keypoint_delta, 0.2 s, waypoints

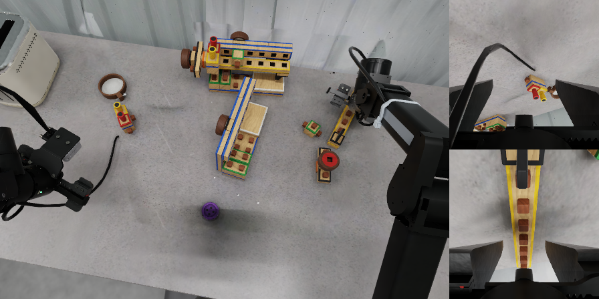R 369 711 417, 26 86 43, -86 0 51, 55. L -320 577 173, 5 91 41, -87 -17 47, 81. Camera 757, 0 93 37, 100 0 0

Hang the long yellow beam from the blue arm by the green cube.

R504512505497499502504499497 L500500500496500502504501498
